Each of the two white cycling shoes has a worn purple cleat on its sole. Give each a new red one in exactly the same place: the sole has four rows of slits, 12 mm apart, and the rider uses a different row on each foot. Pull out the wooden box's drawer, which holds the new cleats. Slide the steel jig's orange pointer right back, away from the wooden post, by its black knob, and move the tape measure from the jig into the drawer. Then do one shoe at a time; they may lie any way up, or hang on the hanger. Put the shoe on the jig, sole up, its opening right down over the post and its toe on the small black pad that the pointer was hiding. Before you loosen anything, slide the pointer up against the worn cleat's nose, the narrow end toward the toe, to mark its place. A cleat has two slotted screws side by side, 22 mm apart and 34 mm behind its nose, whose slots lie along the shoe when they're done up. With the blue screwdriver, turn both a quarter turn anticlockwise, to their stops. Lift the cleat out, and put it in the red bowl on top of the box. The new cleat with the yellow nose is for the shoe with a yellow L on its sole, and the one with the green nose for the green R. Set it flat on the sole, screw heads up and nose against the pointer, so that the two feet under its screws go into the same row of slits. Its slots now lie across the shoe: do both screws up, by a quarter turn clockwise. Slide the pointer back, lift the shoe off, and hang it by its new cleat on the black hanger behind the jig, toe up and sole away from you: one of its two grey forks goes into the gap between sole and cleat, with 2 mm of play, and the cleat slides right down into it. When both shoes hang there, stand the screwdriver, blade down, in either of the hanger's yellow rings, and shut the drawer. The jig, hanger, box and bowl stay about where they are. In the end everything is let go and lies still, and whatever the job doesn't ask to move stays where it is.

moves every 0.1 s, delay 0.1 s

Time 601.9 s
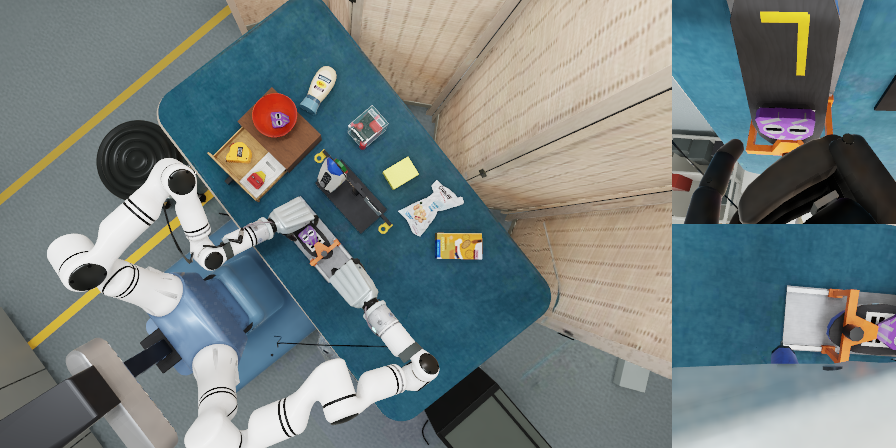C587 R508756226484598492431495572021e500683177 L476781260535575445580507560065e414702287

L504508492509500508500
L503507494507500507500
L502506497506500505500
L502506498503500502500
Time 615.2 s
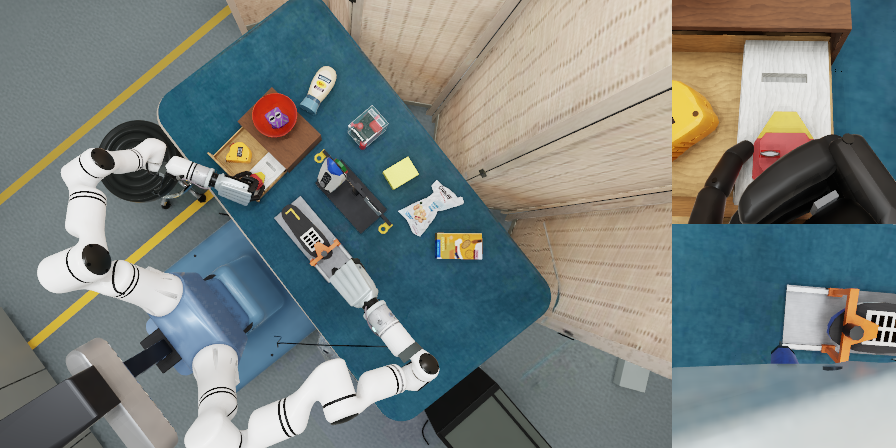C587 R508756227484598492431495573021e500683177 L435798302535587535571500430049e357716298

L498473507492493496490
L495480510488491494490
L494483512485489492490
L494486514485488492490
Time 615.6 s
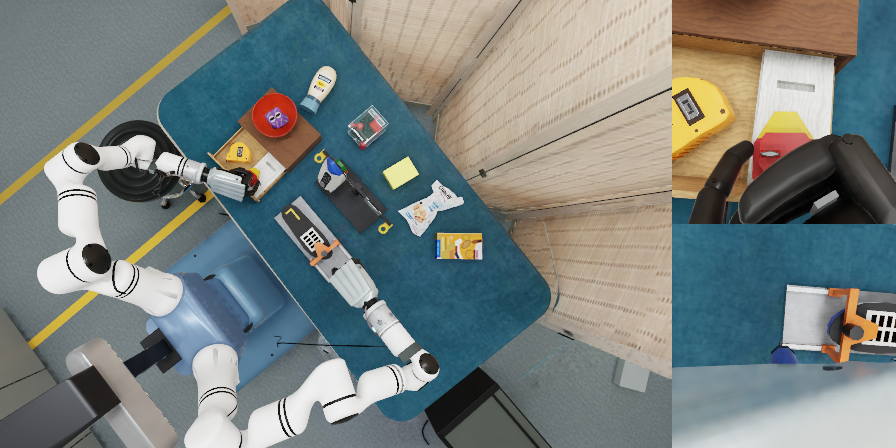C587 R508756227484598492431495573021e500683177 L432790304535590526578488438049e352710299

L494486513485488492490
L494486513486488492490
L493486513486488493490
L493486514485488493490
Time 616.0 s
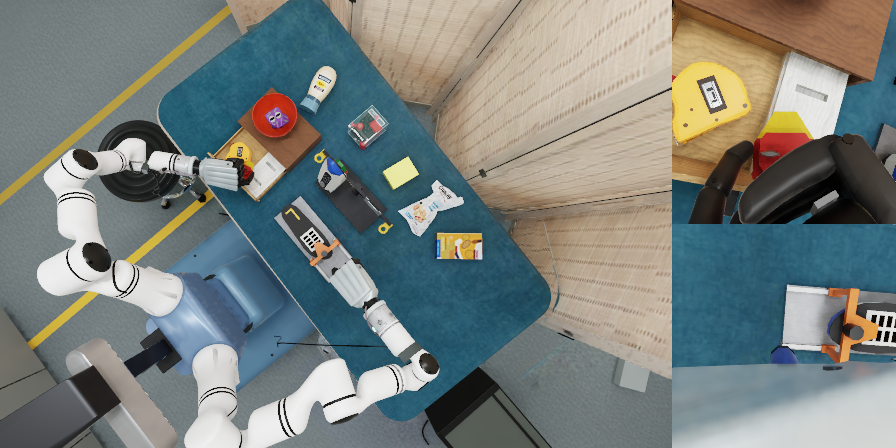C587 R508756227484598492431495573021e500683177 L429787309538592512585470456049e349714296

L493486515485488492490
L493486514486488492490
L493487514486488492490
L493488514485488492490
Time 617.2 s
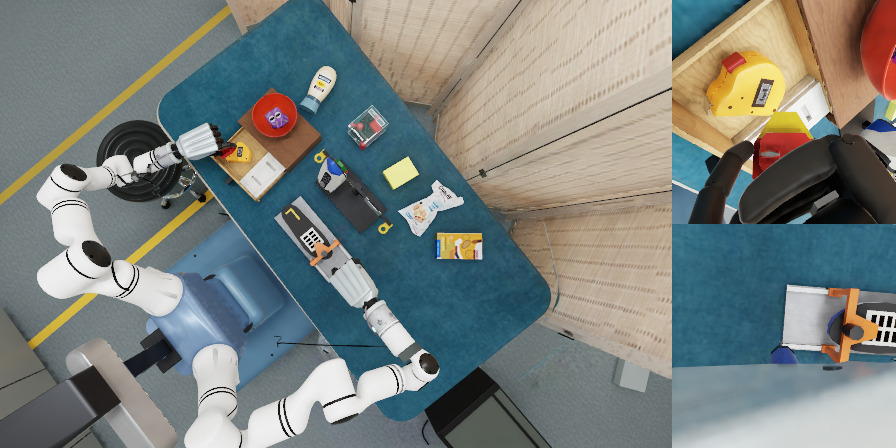C587 R508756227484598492431495573021e500683177 L417781324561576477578446530049e339720289

L491499515486487493490
L491500515485487493490
L491501516485488493490
L492503516486488493490
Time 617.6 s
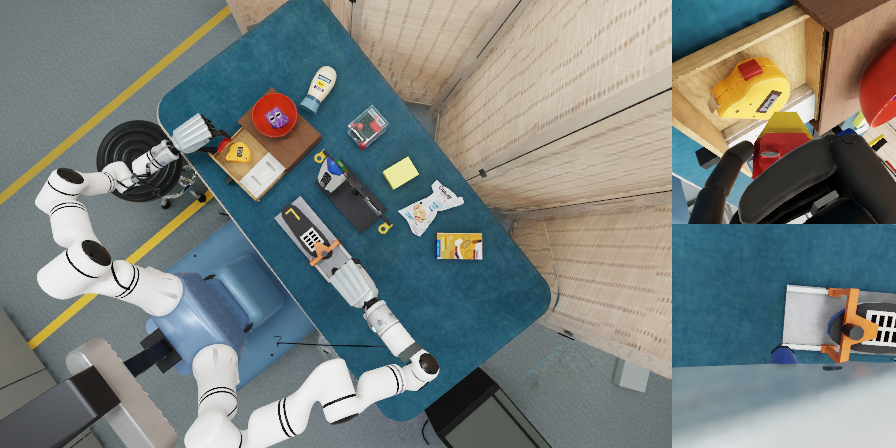C587 R508756227484598492431495573021e500683177 L414783329571565473567449554049e337721286

L491504516486488493490
L491505516485488493490
L491505516485488493490
L491506516485487493490
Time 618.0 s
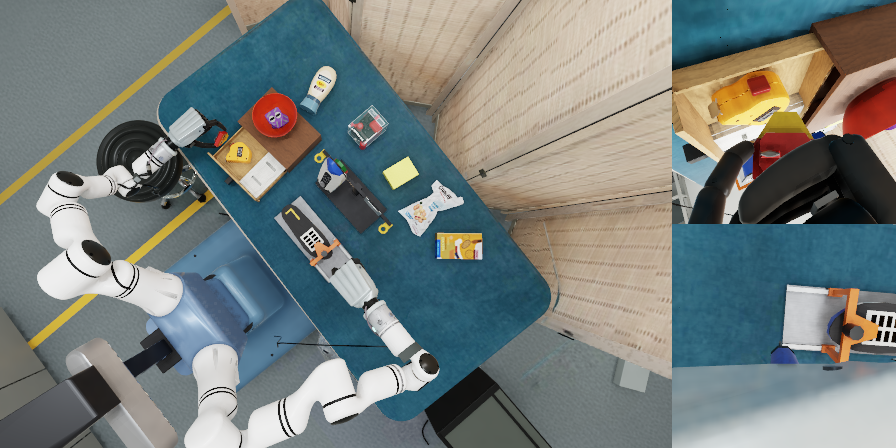C587 R508756227484598492431495573021e500683177 L410787335580553471553459574049e336722285

L491507516485487494490
L491507516485488494490
L491506516486488493490
L490506517486488493490
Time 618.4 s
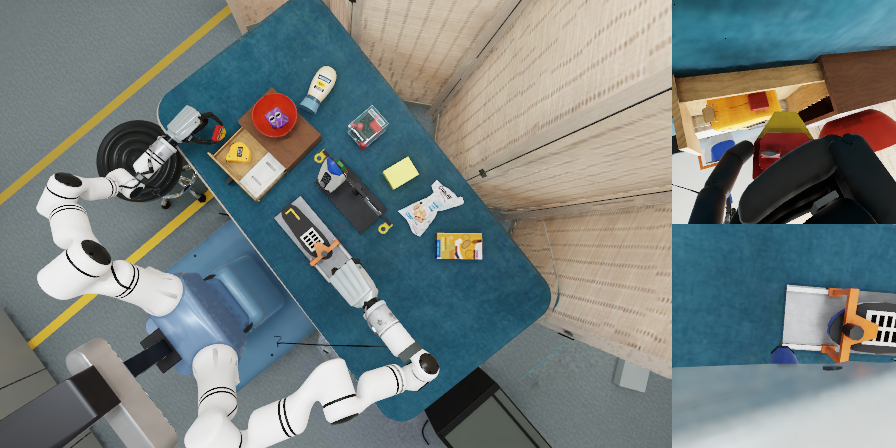C587 R508756227484598492431495573021e500683177 L406791340588540475537475589049e336722284

L491507516485488493490
L492507515486489494490
L492506515488490495490
L496502510493494497490
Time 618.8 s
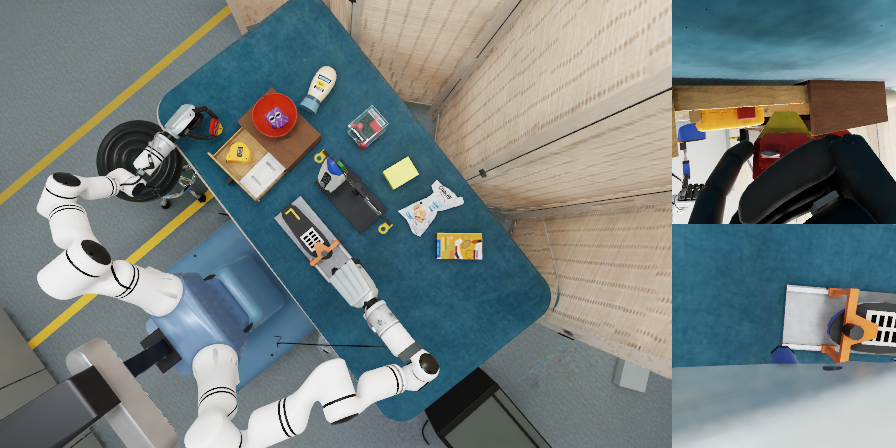C587 R508756227484598492431495573021e500683177 L402796345594529482521493598049e336722284

L499502507496496498490
L501503506497497497490
L500505506498497497490
L500505504
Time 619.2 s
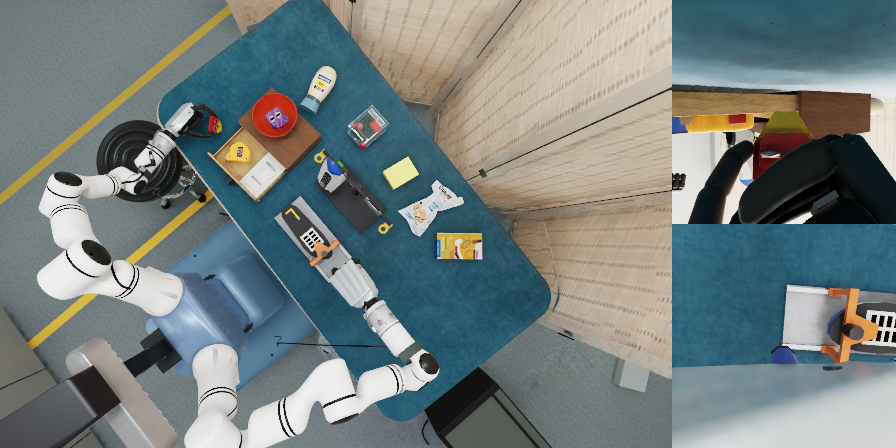C587 R508756227484598492431495573021e500683177 L401799348596525485515500599049e337722284

L501504502
L502504501
L502503502
L502502502
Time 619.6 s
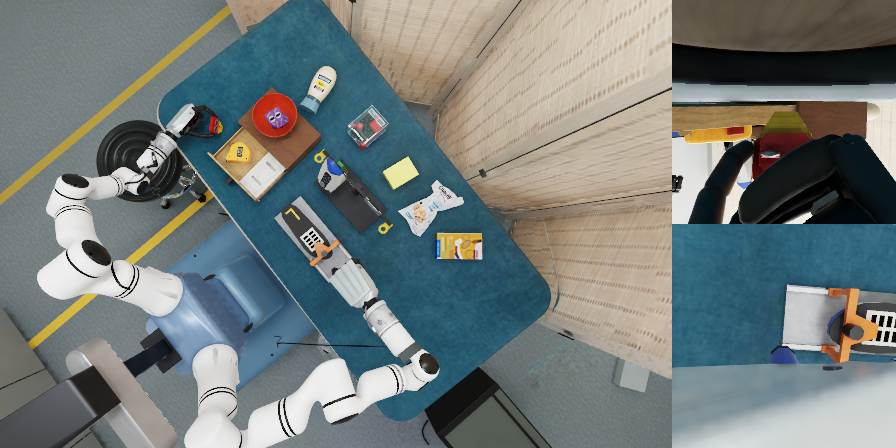C587 R508756227484598492431495573021e500683177 L400802348596525486514500599049e339725284

L502499502
L502497502
L502496502
L502496502
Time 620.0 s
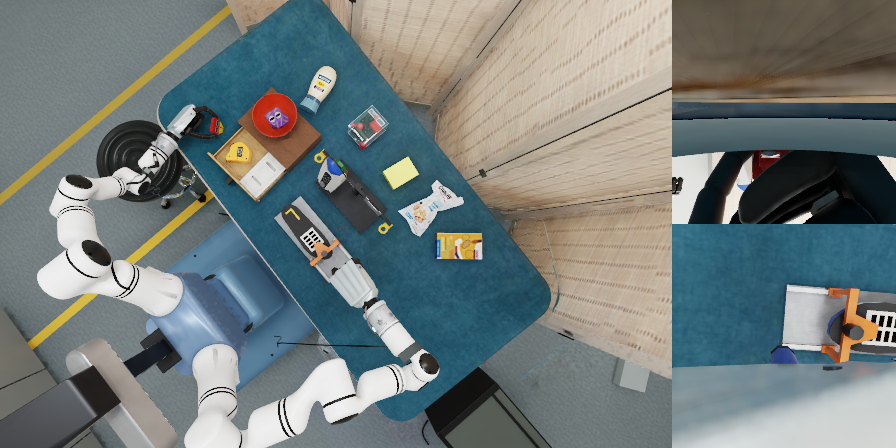C587 R508756227484598492431495573021e500683177 L400803348596525486514500599049e340726283

L502496502
L502496502
L501497501
L501498501
L500498501
hold
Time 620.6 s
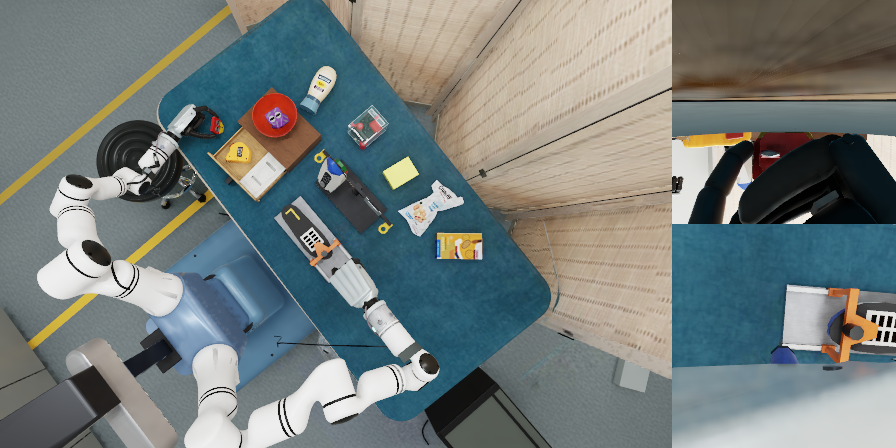C587 R508756227484598492431495573021e500683177 L401803348596524486514500599049e340726283

hold
hold
hold
L499500500500500500526
L499500500500500500526
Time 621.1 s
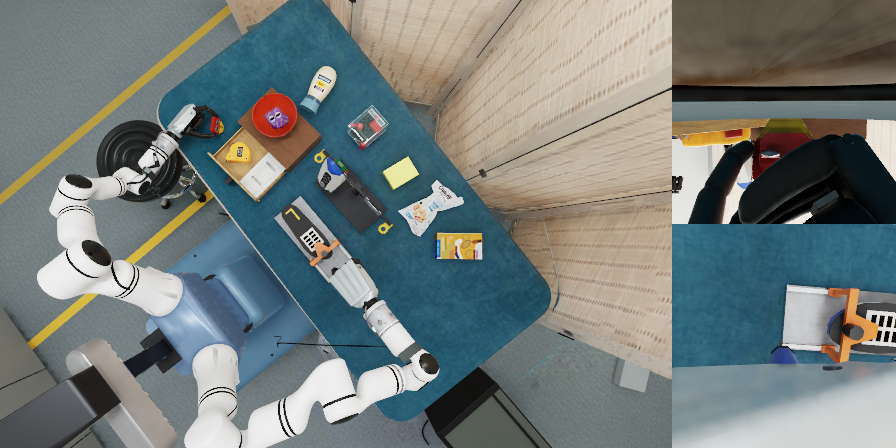C587 R508756227484598492431495573021e500683177 L401802348596524486514499599049e340726284

L498500500500500500520
L497500500499500501506
L492499501
L489498501
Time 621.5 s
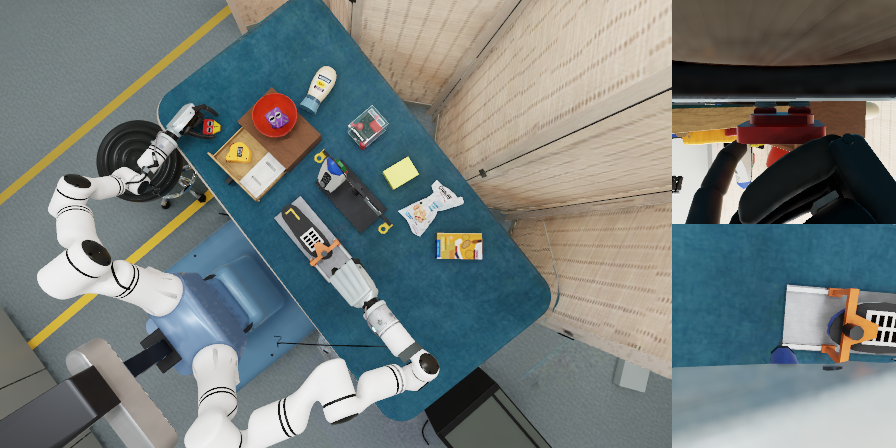C587 R508756227484598492431495573021e500683177 L400802349596524486514500599061e339725284

L487498501
L486498501501500502500
L490496500501501507500
L495495499500502512500
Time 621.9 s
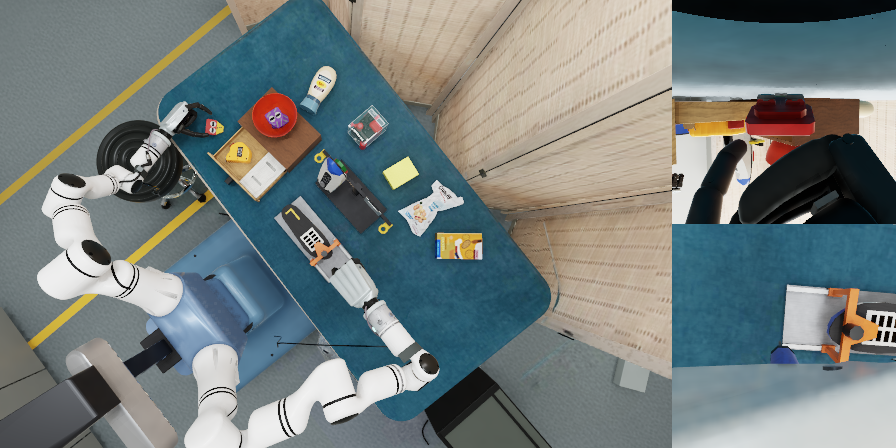C587 R508756227484598492431495573021e500683177 L395801349595527487514500599061e336723284

L500492500500501515500
L501492500500501517500
L504492499499501516500
L504494500499500516500
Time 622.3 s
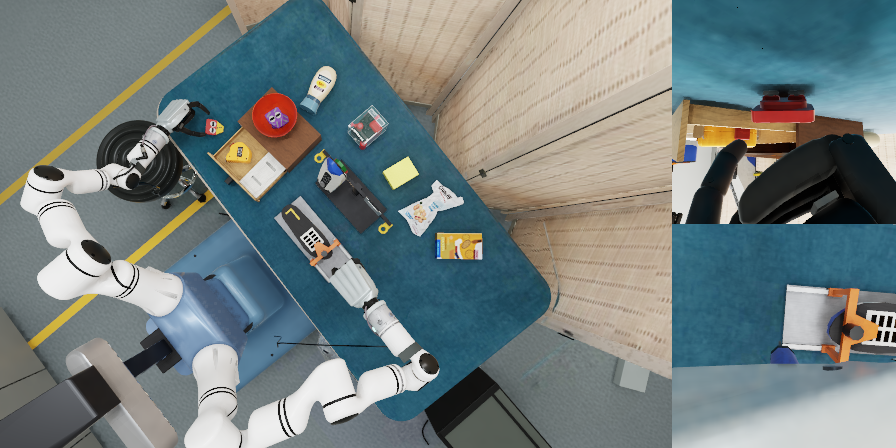C587 R508756227484598492431495573021e500683177 L394798349585551485517500598061e332713287

L505497499499500516500
L505499499500501516500
L504501499500501517500
L504502499500501517500
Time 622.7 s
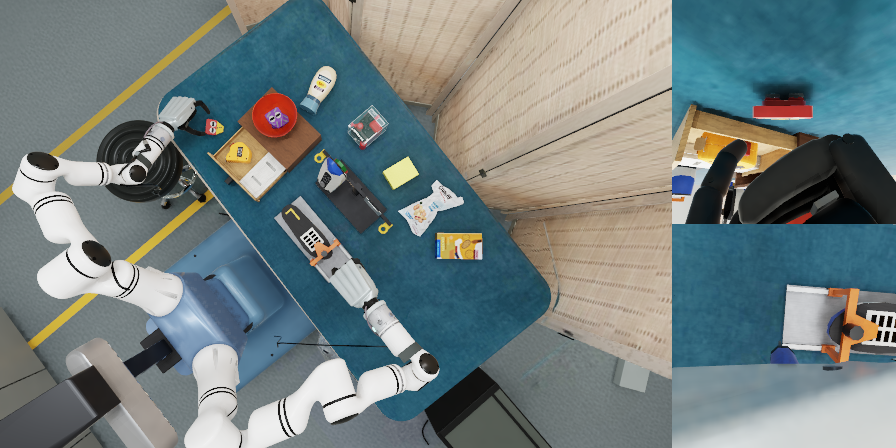C587 R508756227484598492431495573021e500683177 L395798349568572484519504598061e336705294

L504501499500501517500
L503502499500501518500
L503501499500500510500
L503500499
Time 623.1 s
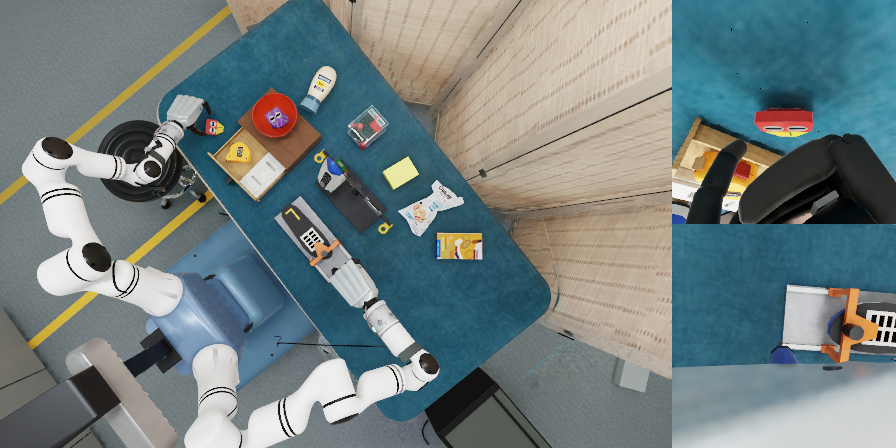C587 R508756227484598492431495573021e500683177 L396798349548586484519507598061e346700300

L498501499
hold
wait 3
L503504499501499508500
L505509499501497515500
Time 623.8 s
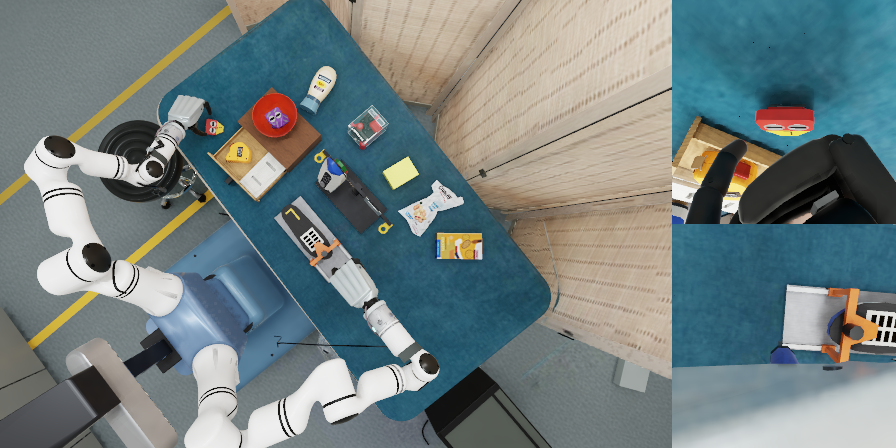C587 R508756227484598492431495573021e500683177 L395798349545588485518507598061e349700301

L510510497501497514500
L505509499501497512500
L502507500501497508500
L501506500501498504500
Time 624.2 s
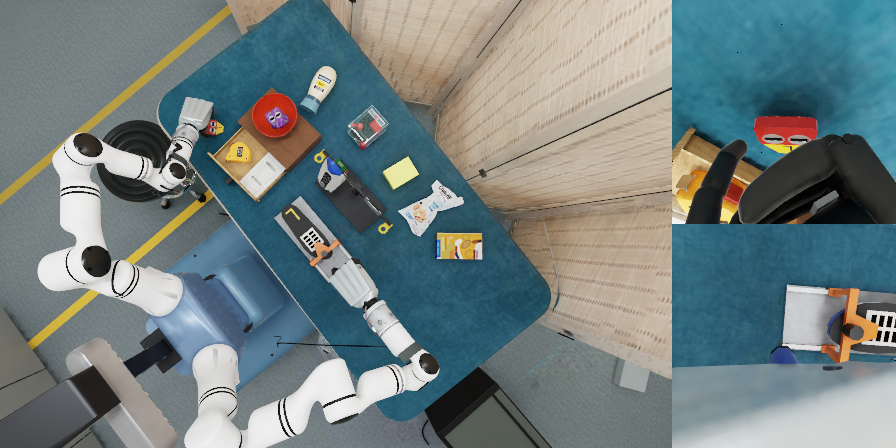C587 R508756227484598492431495573021e500683177 L398802349528595488513509599061e360704303

L498507500
L498508500
L498508501
L499506500
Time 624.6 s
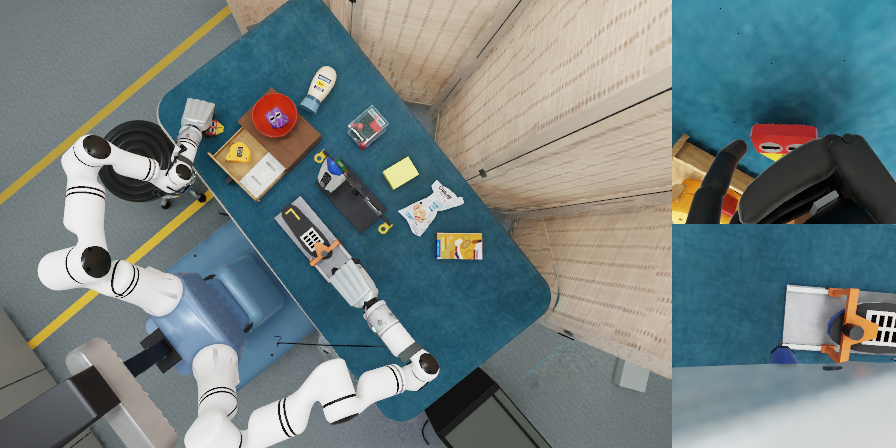C587 R508756227484598492431495573021e500683177 L397804349526596489512508599061e363706303

L499503500
hold
hold
hold
L500500500500500500460
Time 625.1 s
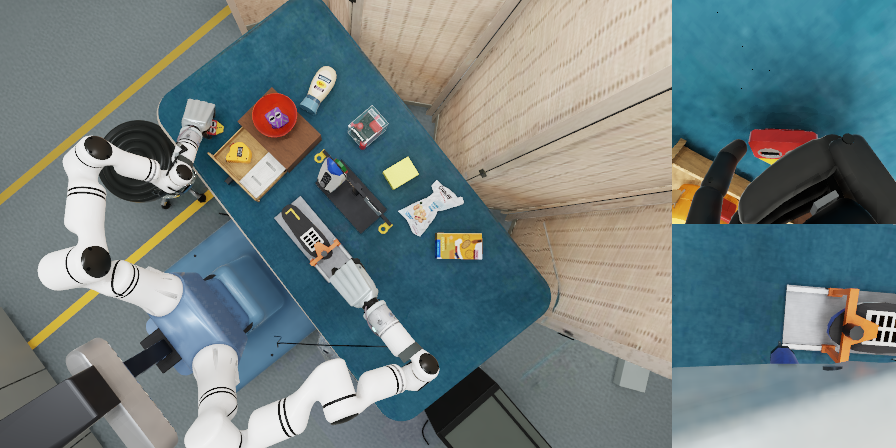C587 R508756227484598492431495573021e500683177 L397805349526596489512508599061e363707303

L500500500500500500460
L500500500500500500460
L500500500500500500460
L500500500500500500460
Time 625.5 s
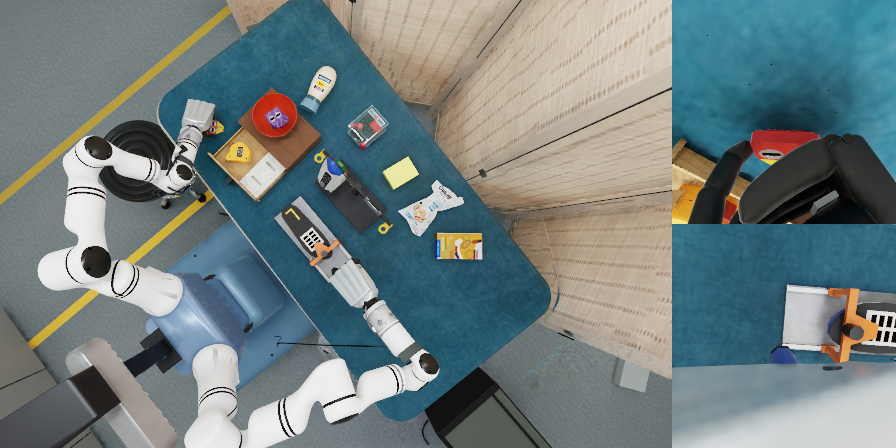C587 R508756227484598492431495573021e500683177 L397806349526596489512508599049e362707303

L500485500
L500471500
L510466493499503497490
L520470482497505495490
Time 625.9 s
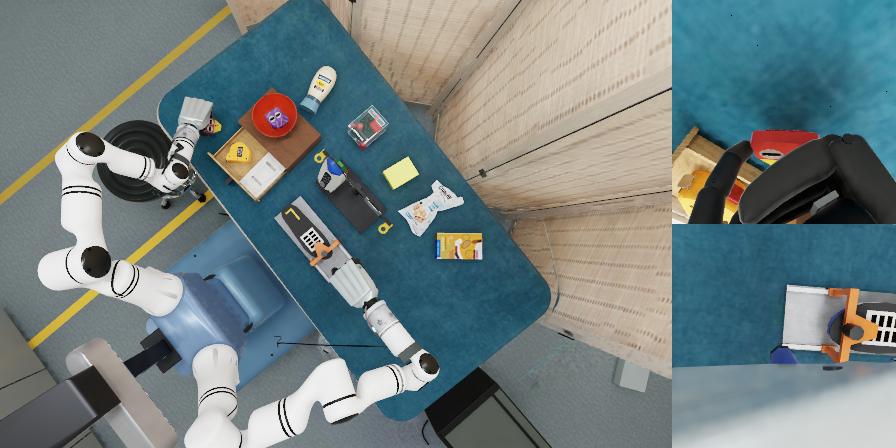C587 R508756227484598492431495573021e500683177 L397799348526596488513509599049e361702304

L525478475496507494490
L524483476496507494490
L525485476496507493490
L515490486498504495490
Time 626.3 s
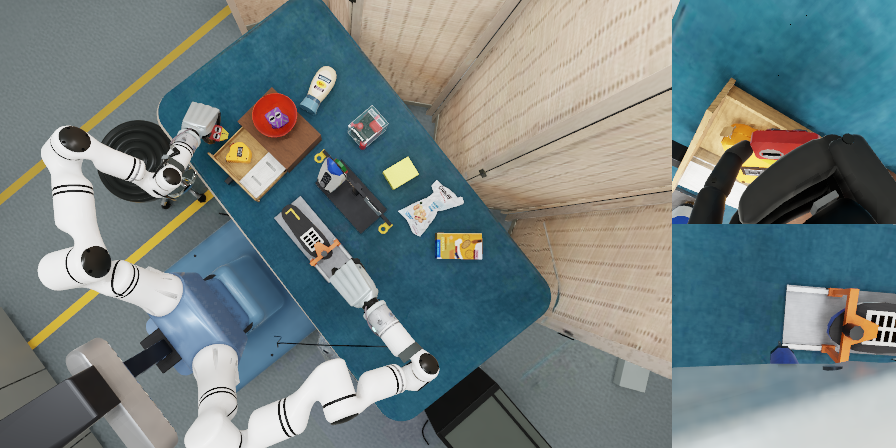C587 R508756227484598492431495573021e500683177 L406791338532593480523513596049e359695305

L516490485498504496490
L520487480497505495490
L526485475496507493490
L516490485498505495490
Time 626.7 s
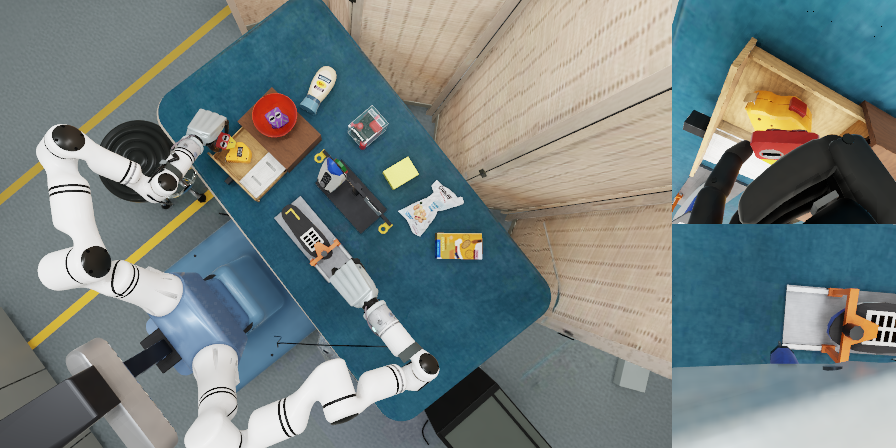C587 R508756227484598492431495573021e500683177 L414786330537589474530515594049e358692305

L516491484498505496490
L520489480497505495490
L527487475497507493490
L517491485498505496490
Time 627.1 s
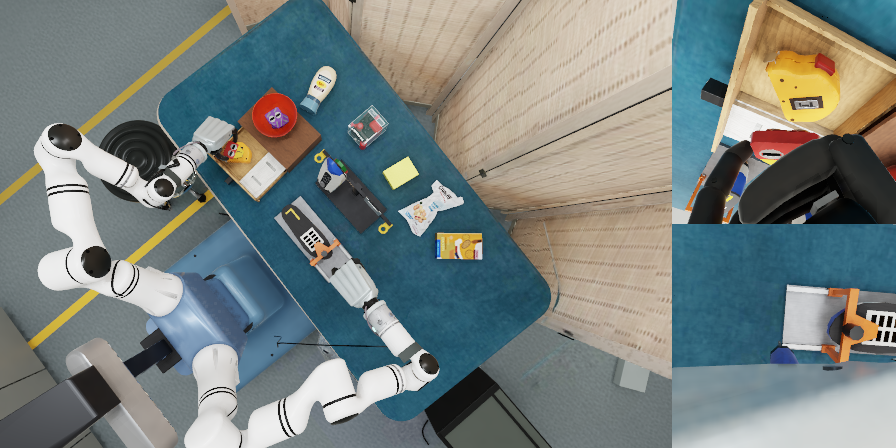C587 R508756227484598492431495573021e500683177 L421783322541585467538517591049e358691305

L517493484498505496490
L521492479498505495490
L527491472497507494490
L517493483498505496490e508500502
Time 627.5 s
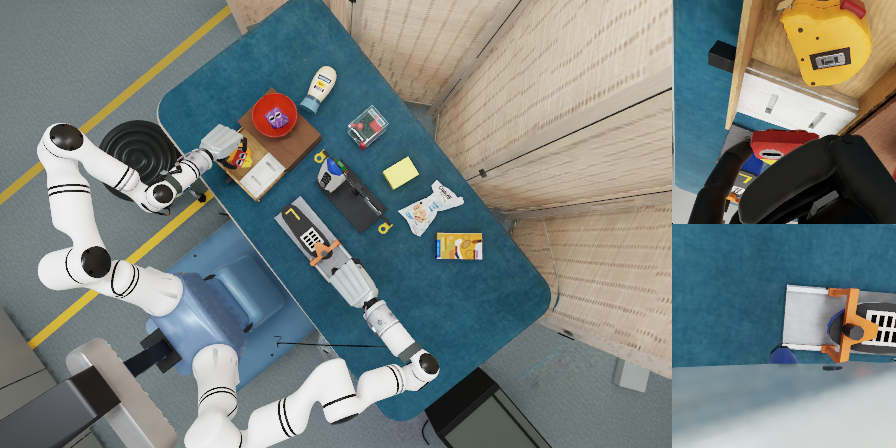C587 R508756227484598492431495573021e500683177 L428780314543581461546517587049e359691305

L517495483499504496490
L520496478499505496490
L527495470497507495490
L516496483498504497490
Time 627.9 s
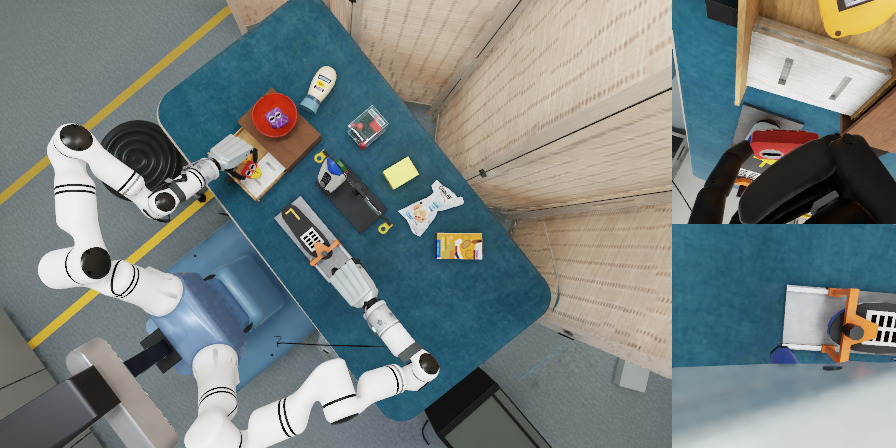C587 R508756227484598492431495573021e500683177 L436778306545578456553517583049e363694306

L517496483499505496490
L521498478499506495490
L526498471498507495490
L516499482499504497490
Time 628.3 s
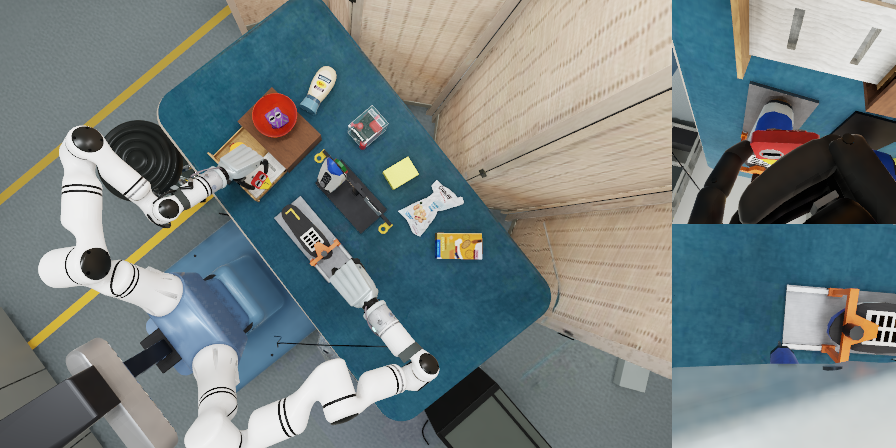C587 R508756227484598492431495573021e500683177 L444777297546574451560516579049e366698305

L516499482499504497490
L520500478499505497490
L525501472499507496490
L516501483500504497490
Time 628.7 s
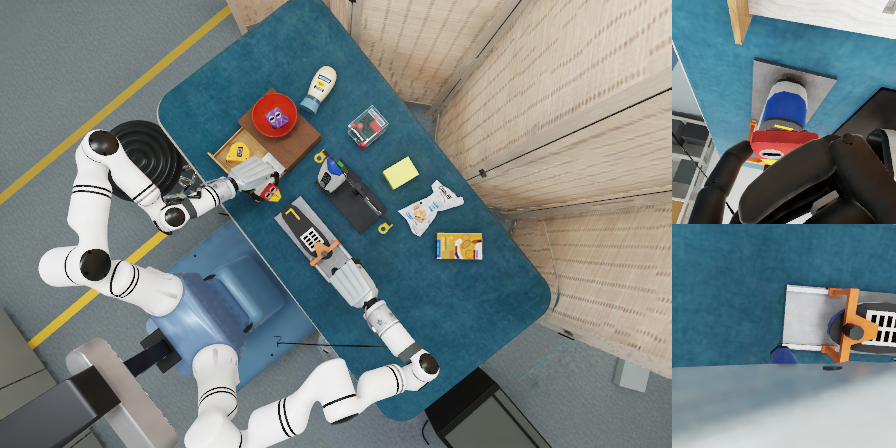C587 R508756227484598492431495573021e500683177 L451777288546571446566514574049e372703305

L516501483500504497490
L521501479500505497490
L525501471499506496490
L516501482499504497490
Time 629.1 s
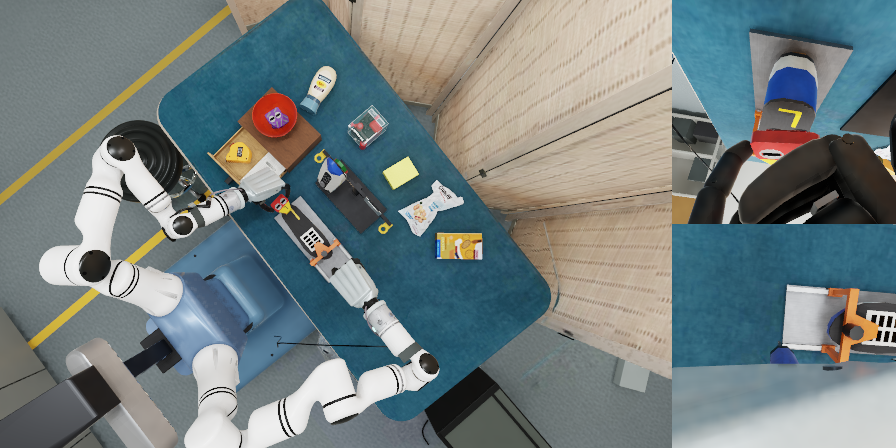C587 R508756227484598492431495573021e500683177 L459778280545568442571512569049e378708303

L516501483499504497490
L521502479499505496490
L524501473499506496490
L516501482500504497490e516505494
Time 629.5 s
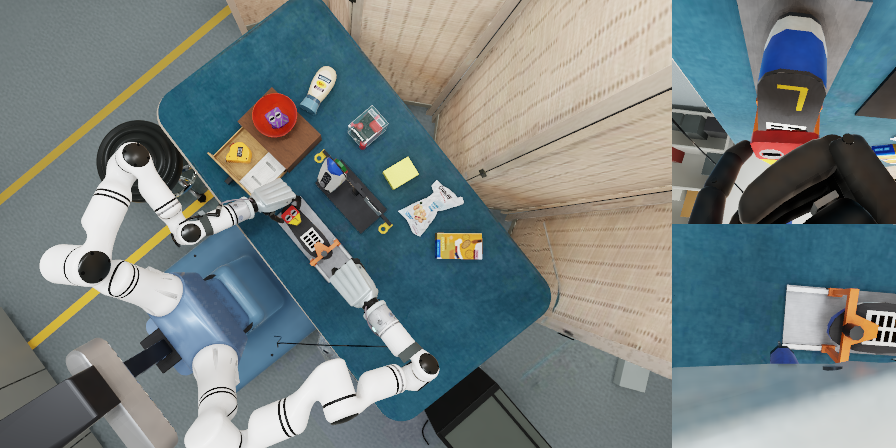C587 R508756227484598492431495573021e500683177 L466779271544565438576509565049e383712300

L513500485500503498490
L512501487500503498490
L512500486499503498490
L511500490500503498490
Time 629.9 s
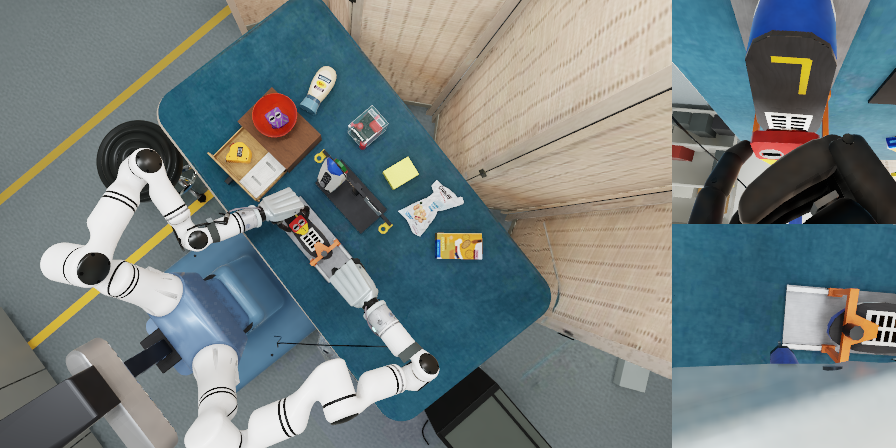C587 R508756227484598492431495573021e500683177 L471779265544563436579508561049e389715298

L509499491
L507499493500501498490
L506499494
L506500495500501499490
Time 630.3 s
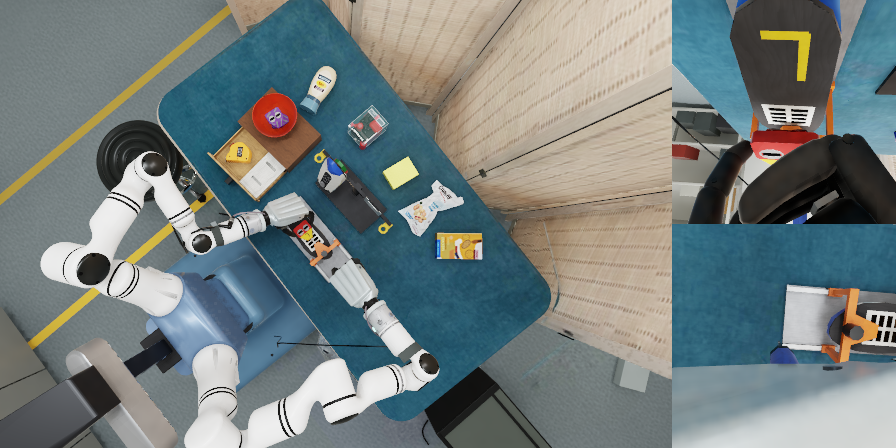C587 R508756227484598492431495573021e500683177 L474780261543562435581506559049e391716296

L506500494499502499490
L506499495
L504498497
L502499498
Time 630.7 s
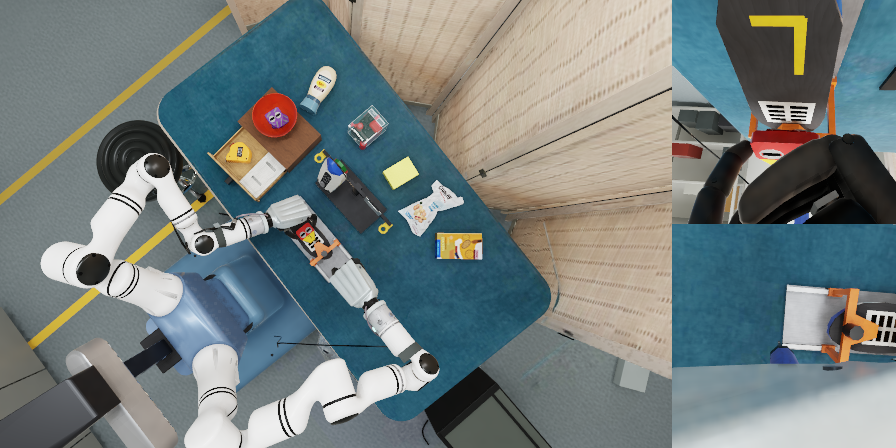C587 R508756227484598492431495573021e500683177 L476780259543561433582506558049e392717296

hold
hold
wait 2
L501503499506500505490
L501507497512500509490
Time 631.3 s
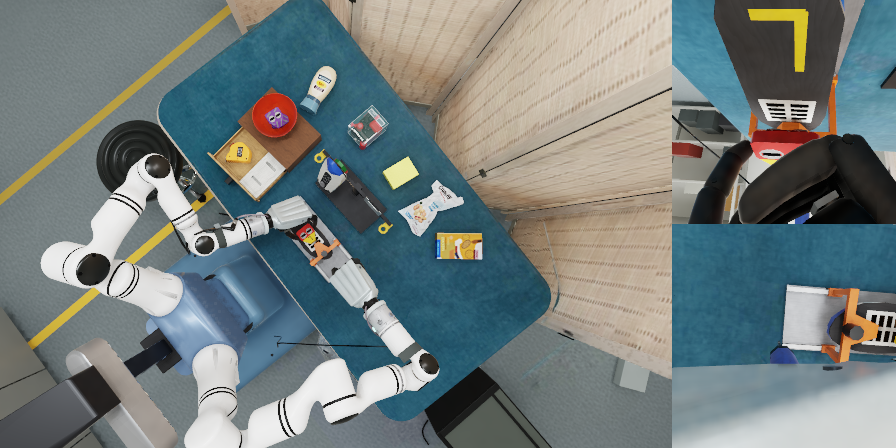C587 R508756227484598492431495573021e500683177 L476780259542563435582506558049e394717295

L502508494511499509490
L502509495509499508490
L501505498505499505490
L501504499
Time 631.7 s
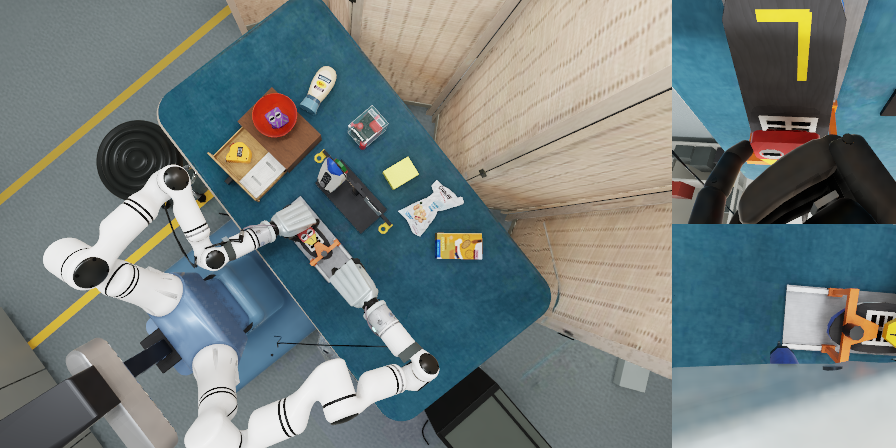C587 R508756227484598492431495573021e500683177 L477783257534576445581506559049e403718289

L501506500
L500505499
L500505499
L500505500
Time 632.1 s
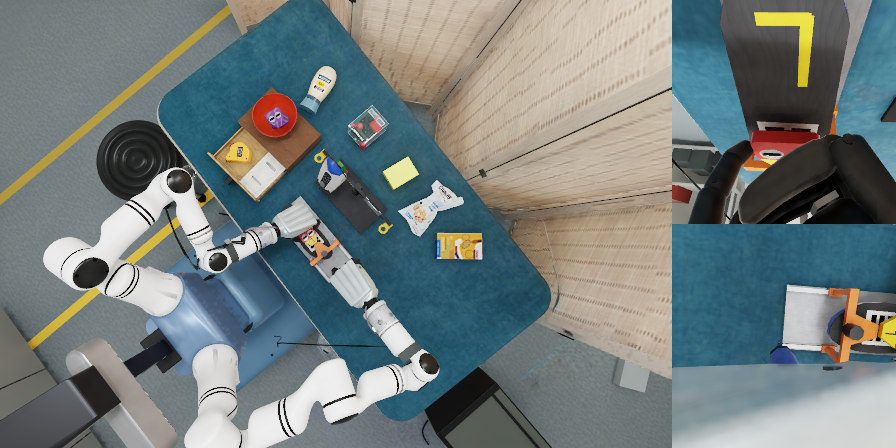C587 R508756227484598492431495573021e500683177 L477785257534577446580507559049e405718288

L499506500
L499505500
L500503500
hold
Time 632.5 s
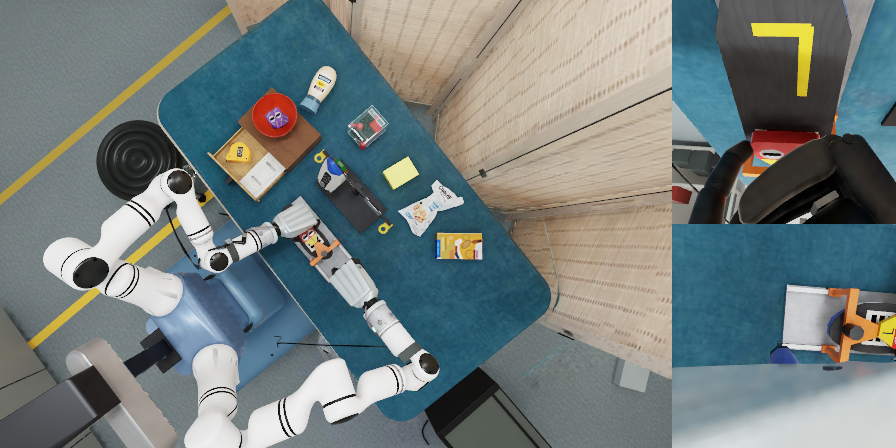C587 R508756227484598492431495573021e500683177 L477787257534577446580506559049e404719287

hold
hold
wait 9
L499501499501500500520
L499501499501500500520
